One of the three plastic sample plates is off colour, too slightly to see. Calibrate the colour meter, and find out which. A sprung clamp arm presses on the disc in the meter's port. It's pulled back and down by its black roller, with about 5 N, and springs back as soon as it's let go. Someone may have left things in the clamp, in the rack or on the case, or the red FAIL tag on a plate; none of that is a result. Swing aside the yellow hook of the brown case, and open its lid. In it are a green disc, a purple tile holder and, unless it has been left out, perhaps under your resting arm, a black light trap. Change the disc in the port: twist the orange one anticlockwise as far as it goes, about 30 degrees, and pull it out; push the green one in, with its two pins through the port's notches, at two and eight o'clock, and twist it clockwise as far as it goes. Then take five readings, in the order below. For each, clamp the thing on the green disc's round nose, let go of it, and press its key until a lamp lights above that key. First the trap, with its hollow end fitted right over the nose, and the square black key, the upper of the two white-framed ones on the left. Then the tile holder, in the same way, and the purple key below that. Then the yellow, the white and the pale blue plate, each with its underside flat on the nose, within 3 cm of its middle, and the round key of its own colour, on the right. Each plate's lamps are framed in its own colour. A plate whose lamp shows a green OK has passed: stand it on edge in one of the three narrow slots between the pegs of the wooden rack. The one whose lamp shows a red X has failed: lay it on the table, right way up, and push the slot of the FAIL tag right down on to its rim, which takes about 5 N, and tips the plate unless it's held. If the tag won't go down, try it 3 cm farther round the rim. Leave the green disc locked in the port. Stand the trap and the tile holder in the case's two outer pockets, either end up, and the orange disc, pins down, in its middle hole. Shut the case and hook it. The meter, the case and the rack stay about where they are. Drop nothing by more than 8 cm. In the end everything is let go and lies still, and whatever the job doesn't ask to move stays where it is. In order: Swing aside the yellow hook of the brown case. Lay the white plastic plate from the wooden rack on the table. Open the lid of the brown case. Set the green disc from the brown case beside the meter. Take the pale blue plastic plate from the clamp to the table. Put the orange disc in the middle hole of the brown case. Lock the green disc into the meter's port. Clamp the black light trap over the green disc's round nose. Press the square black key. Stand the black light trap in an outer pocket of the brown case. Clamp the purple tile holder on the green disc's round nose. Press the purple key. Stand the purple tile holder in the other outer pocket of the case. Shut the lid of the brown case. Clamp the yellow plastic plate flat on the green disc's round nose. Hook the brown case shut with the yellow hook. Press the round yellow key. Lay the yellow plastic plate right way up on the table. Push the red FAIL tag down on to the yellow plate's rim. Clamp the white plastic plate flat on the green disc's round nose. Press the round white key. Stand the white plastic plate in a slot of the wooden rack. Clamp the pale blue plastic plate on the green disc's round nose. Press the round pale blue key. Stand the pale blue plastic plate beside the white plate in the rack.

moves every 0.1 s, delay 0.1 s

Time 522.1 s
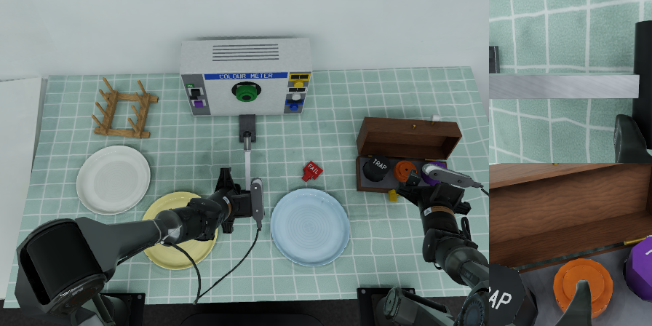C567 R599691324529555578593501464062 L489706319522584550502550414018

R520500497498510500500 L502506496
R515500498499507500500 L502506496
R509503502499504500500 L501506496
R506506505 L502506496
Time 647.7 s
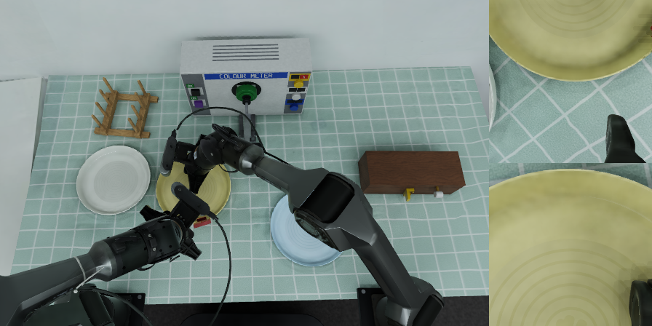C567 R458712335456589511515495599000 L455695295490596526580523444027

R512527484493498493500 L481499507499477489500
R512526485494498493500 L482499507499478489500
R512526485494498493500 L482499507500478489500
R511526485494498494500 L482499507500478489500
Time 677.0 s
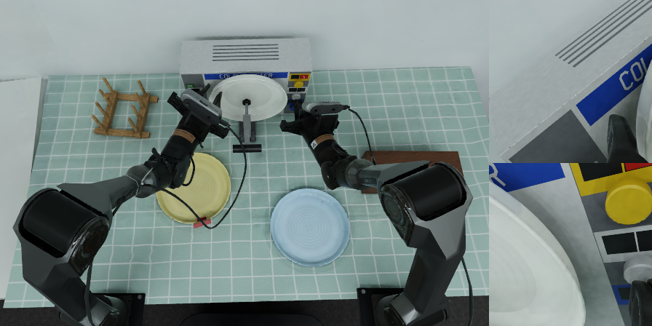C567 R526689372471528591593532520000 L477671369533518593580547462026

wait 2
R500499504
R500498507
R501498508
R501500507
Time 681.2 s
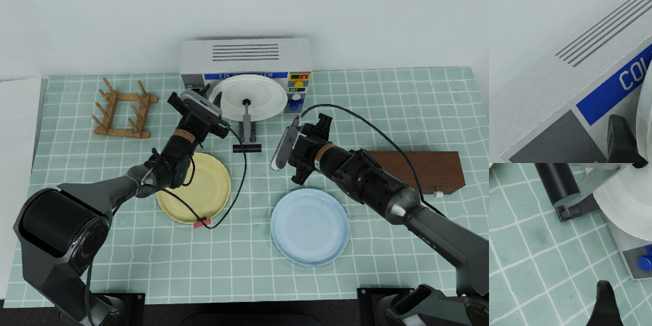C567 R520674338466570563532445578039 L477671369533518593580547462026

R498488478502486480500
R496488478502486480500
R483489482502489484500
R470491486502491488500
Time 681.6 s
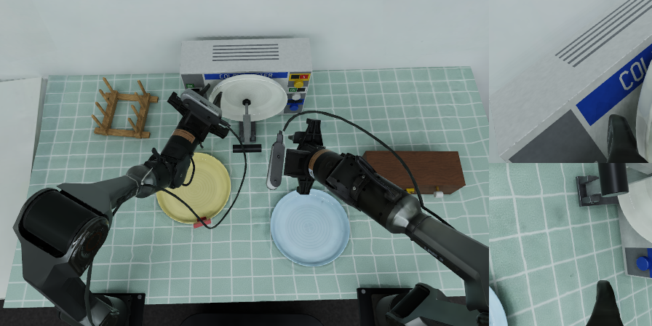C567 R517670331471575559507440580039 L477671369533518593580547462026

R470493491501495493500
R469505500500498496500 L501496501
R468513507 L503492502
R477512506 L503492502
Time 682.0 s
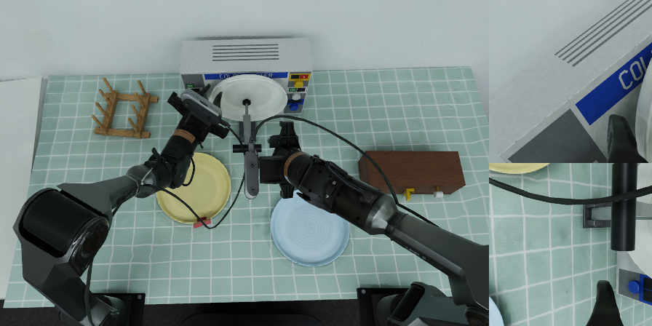C567 R506670331473576559499439579039 L477672369533519592579548462026

R486513507 L502490503501500500474
R492514509 L501489502502500499474
R491516512 L501489502502500498489
R491517514 L502491501
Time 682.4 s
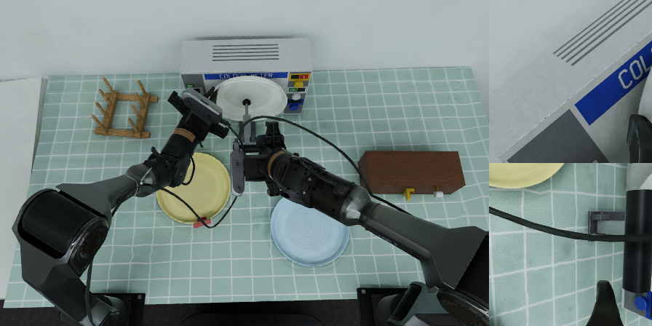C567 R502675333474577558498439579039 L477672369533520592579547461002

R494510511 L502491501
R496504506 L501491502
R498500502501500501461 L501491502
R498499501501500501461 L501491502
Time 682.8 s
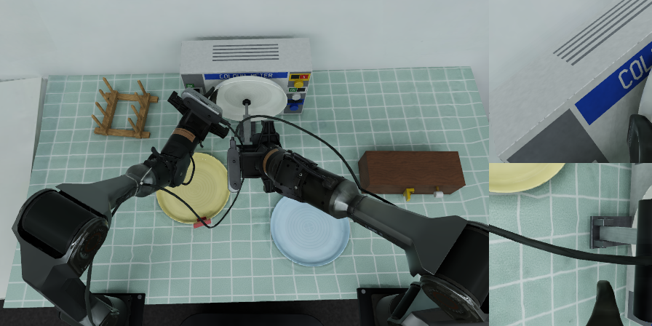C567 R501678336474577559498439579024 L477672369533520592579547461002

R499499501500500501476 L501491502
R499500500500500501483 L501491501
R499500500500500501483 L502491501
R499500500500500501483 L501491502
R499509490498500501490 L501491502
R498519480496500501490 L501491502
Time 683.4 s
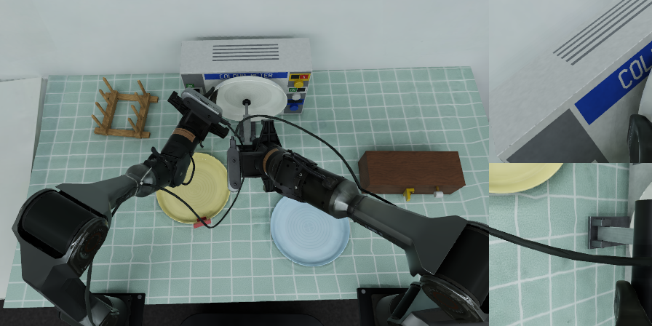C567 R501678336474577559498439579018 L477672369533520592579547461002

R500530472494500501490 L501491501
R500540465492500500490 L501491502
R500538469492500500490 L501490502
R500543471492500500490 L498489496
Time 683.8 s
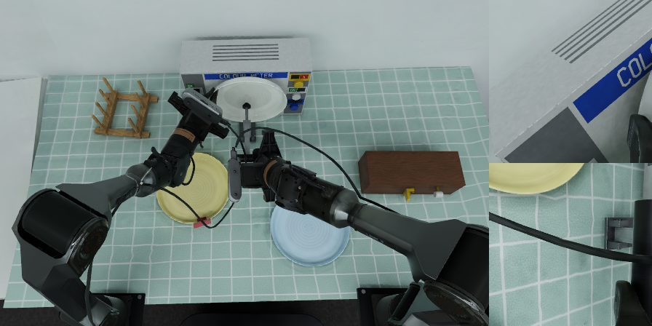C567 R501684330473577557499440580018 L477672369533520592579547461002

R500548471491500500490 L495489490
R500545475491501500490 L494489489
R500535482492501499490 L483483492503499499498
R500525488494501499490 L471476496504499498498
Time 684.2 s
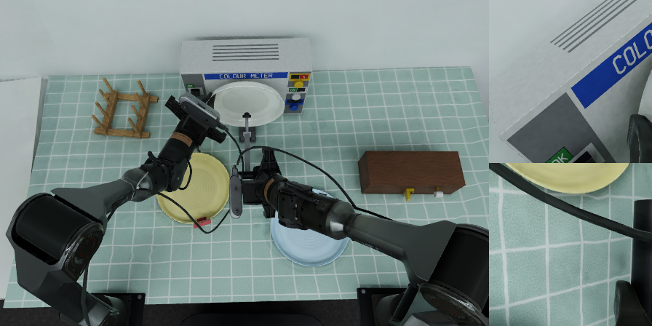C567 R501692324473580554499444583018 L475672365533522592578547460002

R500519492495500499490 L470475498504499498498
R500516493496500499490 L467477498503500498498
R500516493496500499490 L467479498
R500516493496500499490 L469480497
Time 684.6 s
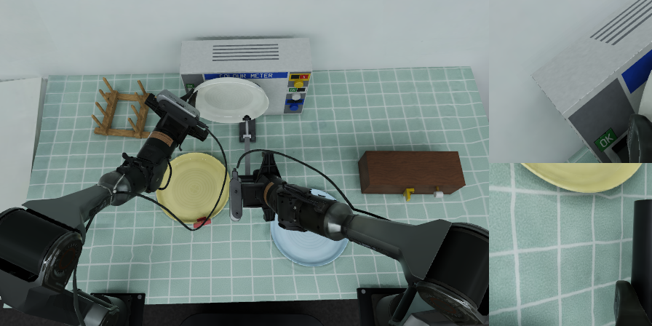C567 R501693323473580553499444583018 L463666365532520593579548462002

R500515494496500500490 L478483498
R500515494496500499490 L483485497
R499515493496500499490 L484486498
R499515493496500499490 L485486498
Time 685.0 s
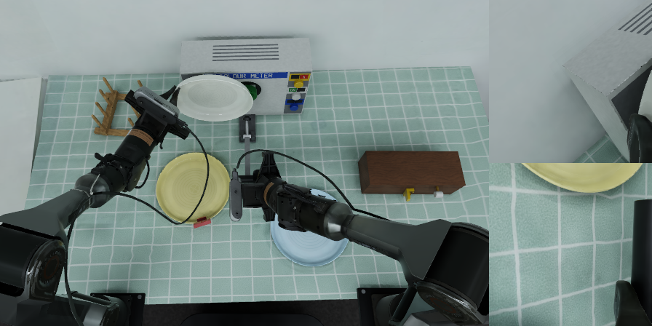C567 R501693323473580553499444583018 L456663364533520592579548461002

R500515494497500499490 L486487498
R500515494497500499490 L489488498
R500515494496500500490 L491489499
R500515494496500500490 L492489499
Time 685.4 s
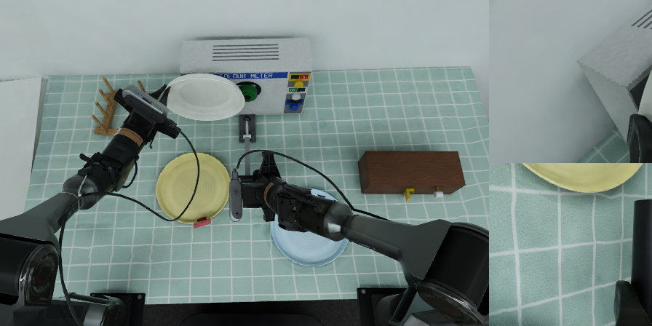C567 R501693323473580553499444583018 L452661364533520592579548461002

R499515494496500499490 L492489499
R499515493496500499490 L492488499
R499514493496500499490 L494490499
R500514494496500499490 L496491499
